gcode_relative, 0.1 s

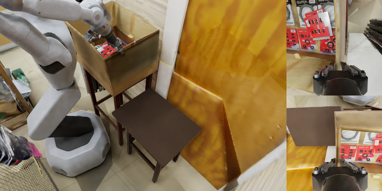R 327 -188 261, 47 8 -88, -23 97 -3, 13. L 397 327 271, 33 -12 -94, -25 95 -21, 21. Camera 19 -933 846, 34 56 -75, 88 -47 5

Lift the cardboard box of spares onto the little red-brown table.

T1 G91 G1 X0.7 Y-1.1 Z-0.2 A-0.4 B0.1 C-0.1 S42.3
T2 G91 G1 X0.5 Y0.5 Z0.5 A0.2 B-0.3 C0.3 S47.6
